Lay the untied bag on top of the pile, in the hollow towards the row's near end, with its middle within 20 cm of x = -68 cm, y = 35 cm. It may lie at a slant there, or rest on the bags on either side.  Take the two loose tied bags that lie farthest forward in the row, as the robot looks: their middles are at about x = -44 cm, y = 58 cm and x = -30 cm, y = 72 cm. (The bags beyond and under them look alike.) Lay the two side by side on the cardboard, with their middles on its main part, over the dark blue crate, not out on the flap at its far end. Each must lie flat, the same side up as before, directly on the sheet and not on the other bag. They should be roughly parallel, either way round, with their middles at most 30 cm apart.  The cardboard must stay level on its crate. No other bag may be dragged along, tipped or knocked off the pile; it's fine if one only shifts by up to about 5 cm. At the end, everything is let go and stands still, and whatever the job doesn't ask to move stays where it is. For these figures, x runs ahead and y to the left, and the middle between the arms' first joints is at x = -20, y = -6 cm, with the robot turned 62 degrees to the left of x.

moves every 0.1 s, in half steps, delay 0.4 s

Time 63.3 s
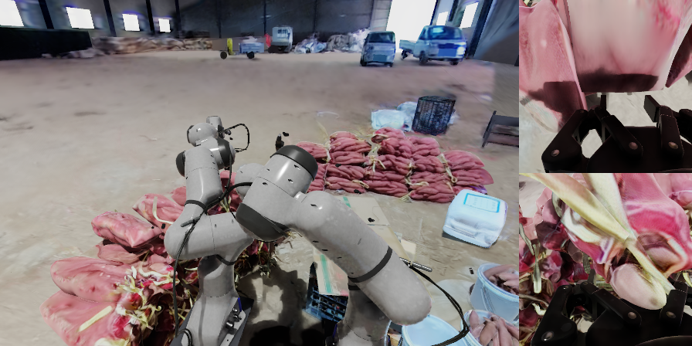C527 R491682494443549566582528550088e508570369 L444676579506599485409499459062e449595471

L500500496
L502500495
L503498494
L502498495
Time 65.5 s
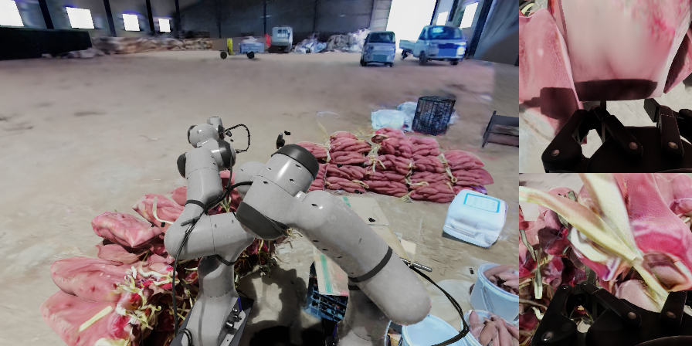C527 R490678496443549566582527550088e509568370 L445676576506598479408497460062e450598472

R495400521512494514500e563438502 L565448439473494481500
R496394525513492516500 L572434440475492480500
R500388530516490516500 L576418435472488479500
R506382531517486518500 L581404428469484476500e513500502
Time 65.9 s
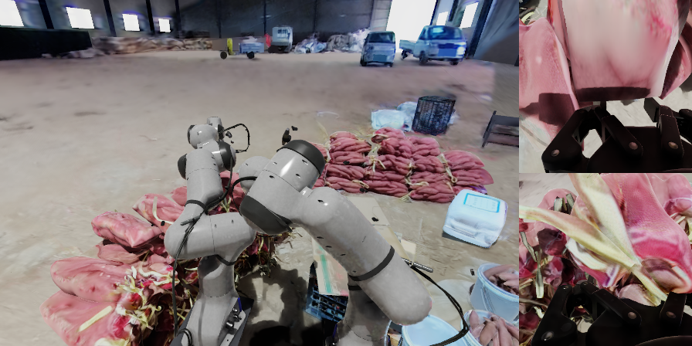C527 R493677494444550565582527550089e512565370 L445675571507596472408495460062e450600473

R512376530518484520500 L587396418466482475500
R509376529517482523500e594432517 L589400417466482475500e510498501
R492384532517486523500e583442514 L584416424468486479500
R484388529515486524500 L582420425468488479500e507494501
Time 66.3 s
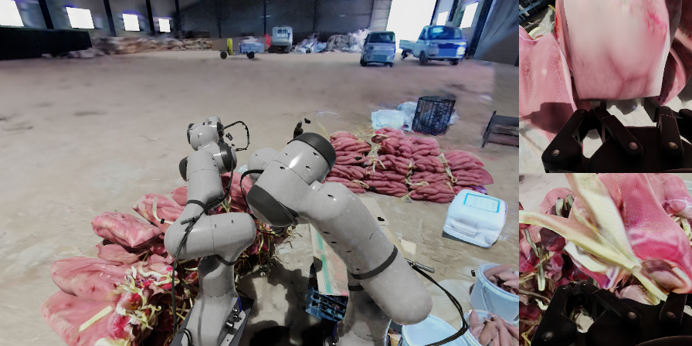C527 R498674493442551563581526552089e517560370 L447671568512594467409496458062e450602473

R478392530515488524500 L579424429470488478500e504496500
R475392530516488521500 L580430430471488477500e504492498
R471396530516490521500 L581434435472490479500e504488498
R465398531516490521500 L576436440473490481500
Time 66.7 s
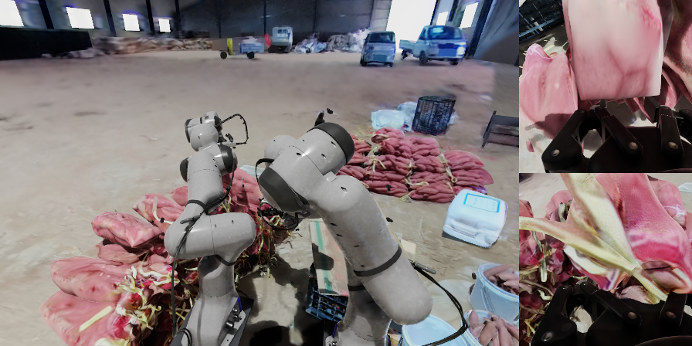C527 R507669492438551560577526558089e525554372 L450662562519590460412497452062e451603474

R458402532514490522500 L573436442475490480500
R458404535514490522500 L571434442475490480500
R458406535514490522500 L572436444475490480500
R457406533514490522500 L572436444475490480500
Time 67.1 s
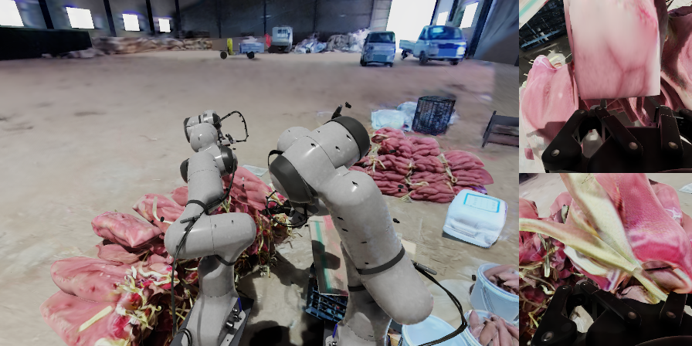C527 R511666490436551558575526560089e530551372 L453660559522587456413497450062e451604474

R453408535514492522500 L574438448478492480500e500480496
R449412535514494522500 L571442451479492482500e502478495
R444414535514494522500 L568446453480494484500
R441416537514494522500 L564448455481494486500
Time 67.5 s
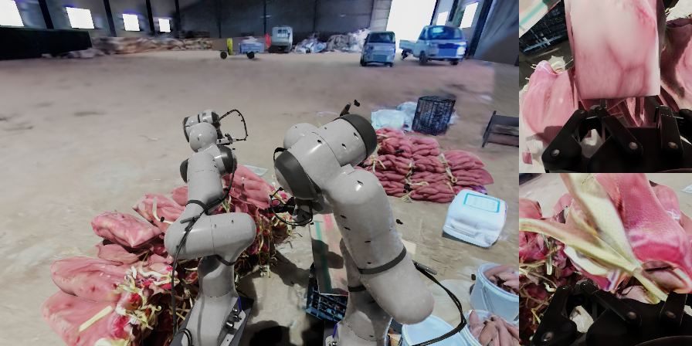C527 R513664490435550557574526562089e532550372 L453658557524586455414497449062e450604474

R441416537516494521500 L564448455481496486500
R441416537516494521500 L563448456481496486500
R441416537516494521500 L563448456481496486500
R441416537516494521500 L563450456481494486500
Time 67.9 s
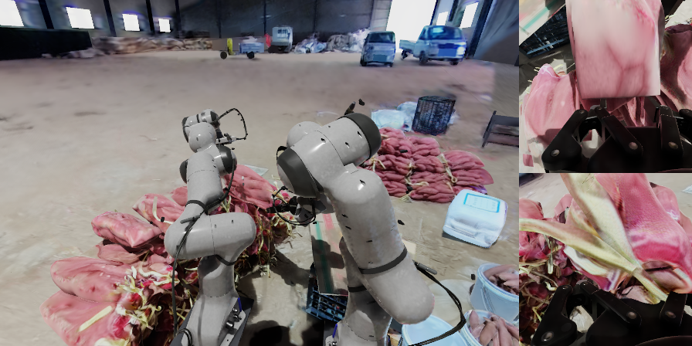C527 R514664489434550556574527562089e533549372 L454657556526585454415498448062e450604474

R440416540515494519500 L564450458481494486500e503478496
R440416540515494519500 L564450458482494485500e503478496
R440416540515494519500e526486497 L564450458482494485500e503478496
R451416539515494519500 L573450455482494485500
R464418538515494519500 L584452454483494486500e495426478
R485418538513492520500 L600452449482494487500e496400468
R503420539514492522500 L614448446483494489500e500388463
R522420540514490522500 L629448440484494491500
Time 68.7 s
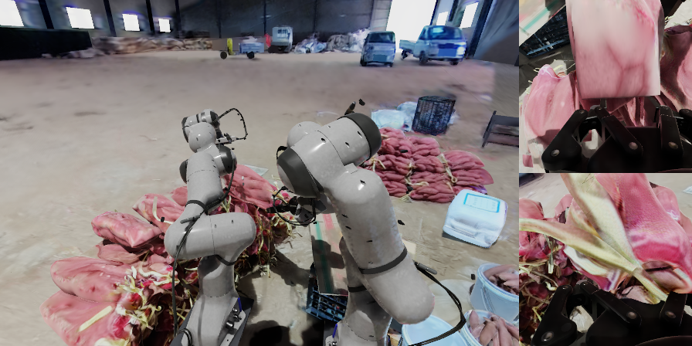C527 R514664489434550556574526562089e534549372 L454657556527585454415498448062e450603474

R536424540514488522500 L641446436486494492500
R514424538516490521500 L620448436486494492500
R498426538516490521500 L602448437486494492500
R500428537514490522500 L602450432484494493500
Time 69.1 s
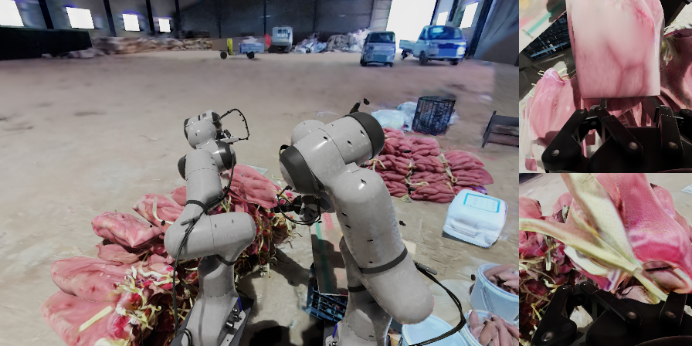C527 R521663489434551556573526563089e536548374 L460657556528584453415499447062e450597472

R514428538514490522500 L614454430484494493500
R531428540515490519500 L628456429486494492500
R545428539515490519500 L641454429488494491500
R520428539515490519500e573482521 L619454434488494491500
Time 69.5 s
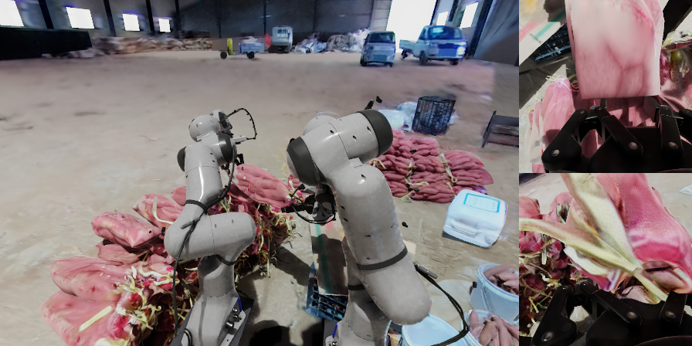C527 R531663489433550555572526564089e540547378 L469656554527584454415498447062e451589469

R520426541516490521500e581480519 L618452433487494493500
R521424543516488521500 L620454432487492493500
R505424545514490522500 L605456438489492492500
R515424544514490522500 L617456438489492492500
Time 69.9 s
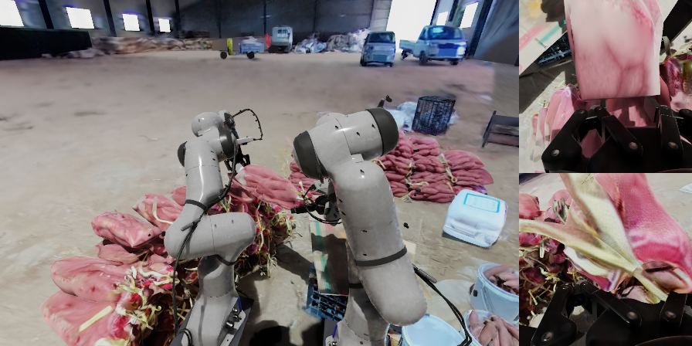C527 R544664488432551553571526566089e546546382 L481657551528584454416498446062e453583467

R521426543514490522500 L623458437491490491500
R533426543514488522500 L633458435491490491500
R517426543514490522500 L621458438491490491500
R520426541514490522500e547500520 L625458438491490491500
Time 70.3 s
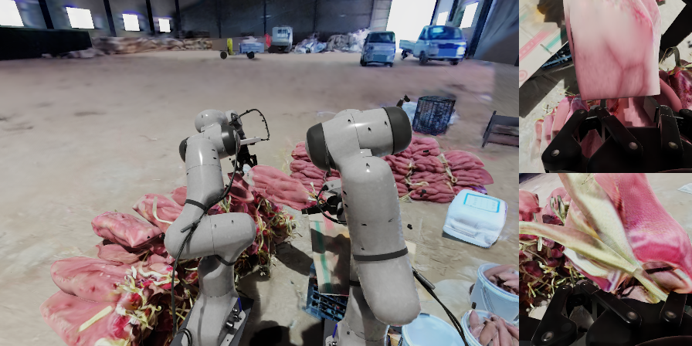C527 R554664487431551552569526567089e553545386 L490656549528584454417498445062e456579465

R522426540514488522500 L627460437491490491500
R531428540514488522500 L635460435491490491500
R516428541513488520500 L622462440491490491500
R518436540511488519500 L626468439491490491500
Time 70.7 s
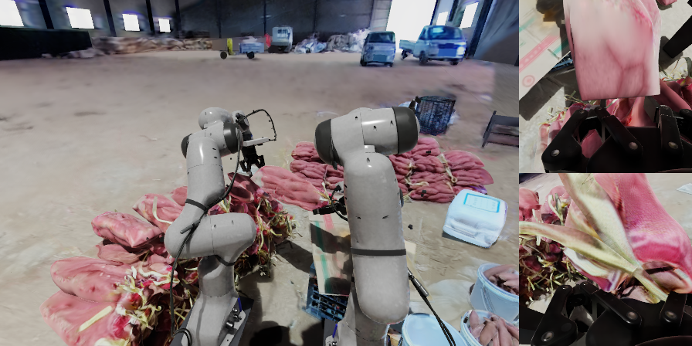C527 R565664487430550551568526568089e558545390 L499656547529584455418498443062e458576464

R520444539509488520500 L626474439491490491500
R528450539509486520500e513530561 L634478437491488491500
R512450539508488518500e513524548 L620476440491490491500
R517452539508488518500 L626480439492490490500
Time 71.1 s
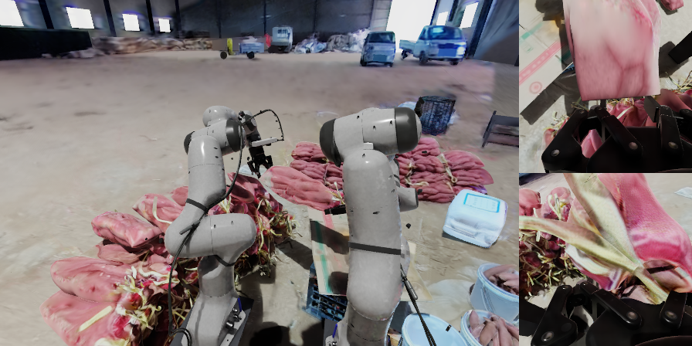C527 R578663486429549550566525571089e562548397 L511656544530584455419498441062e461574462

R520456539508488518500 L629482440492490490500
R527460540509486520500 L637486438492488490500
R511458540509488520500 L622480440491490491500e534470474
R514460538509486520500e532534546 L626482439491488491500e538472477
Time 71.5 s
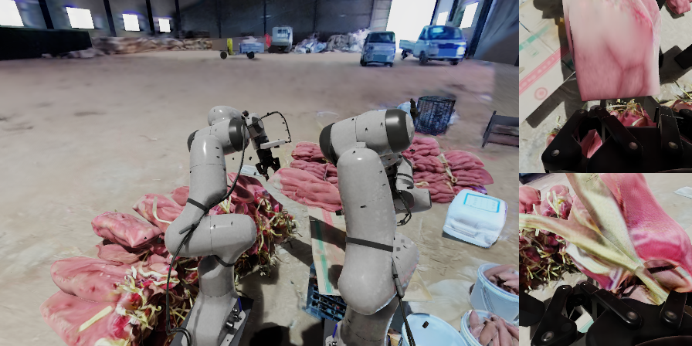C527 R590665485428549549565524572089e565552406 L521659542531584456421498439062e464574462

R517462539506486519500 L630484437491488491500
R526462538508486518500 L637488438491488491500
R508458539508486518500 L623482441492488490500
R509462541507486521500 L626490442491488491500
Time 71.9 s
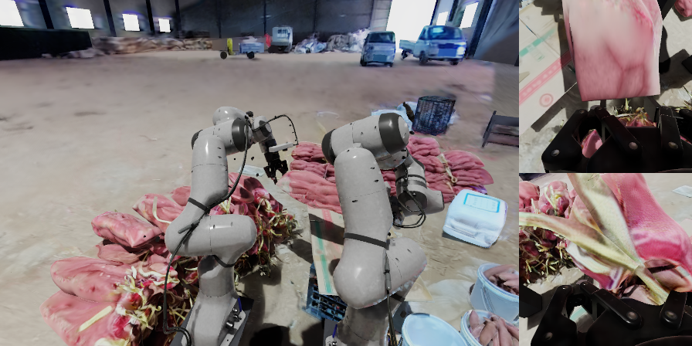C527 R601668484427549547564524573089e569558414 L532662540532584457422498438062e468573462

R512468542507486521500 L627496441490488490500
R520474541507486521500 L636504441490488490500
R504468541507488521500e543534524 L625500445490488490500
R506474540507488521500e548536521 L627508444490490490500
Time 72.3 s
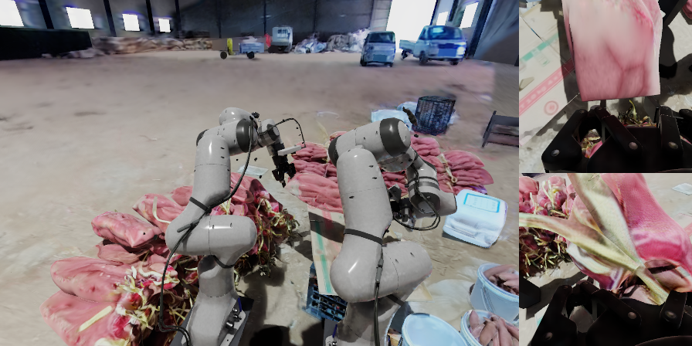C527 R613671483426549546562524575089e576565420 L542665537533585458423498436062e472574462

R507476542507486521500 L629514445490488490500
R514480542507486521500 L636520443491488487500
R498472542507488521500 L623510446491490487500
R500476541507488521500 L626514447489490488500
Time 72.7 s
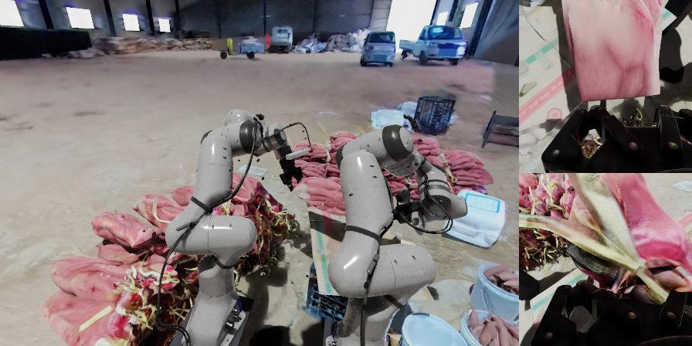C527 R622676483425550544561524576089e583571425 L550670535534585459425498434062e475575462

R503478542506488524500 L628518446490488490500
R510482543506486524500 L635524446491488489500
R495474544506488524500 L623512450491490489500
R496478543506488524500e551540501 L626516451491490489500
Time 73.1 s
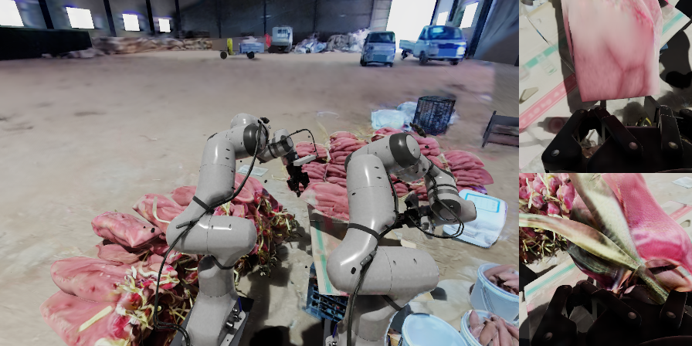C527 R634682482425551542559524577089e593580428 L560678533535584459426498432062e479579464

R497480545506488524500e554544498 L627518453491490489500
R497480548507488526500 L628518455491490487500
R500486546506490524500 L633528456491490487500
R502492545506490524500 L635534455491490487500
